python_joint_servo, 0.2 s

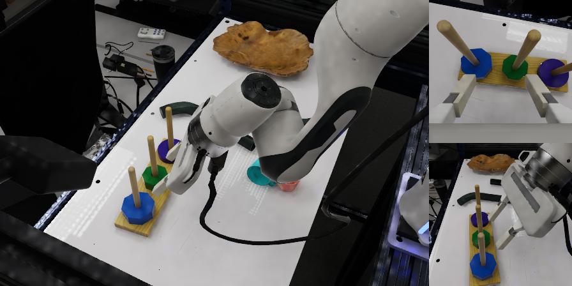R joints 54 19 -33 -139 -18 189 80, 572 233 117, 53 11 -84, 21 -98 1, 80. Camera 229 709 870, 28 -60 -75, -90 -43 0
arm.servo_j([0.943, 0.337, -0.579, -2.432, -0.319, 3.305, 1.393])
arm.gripper.move(0.080)

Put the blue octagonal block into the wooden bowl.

arm.servo_j([1.019, 0.438, -0.620, -2.410, -0.348, 3.435, 1.447])
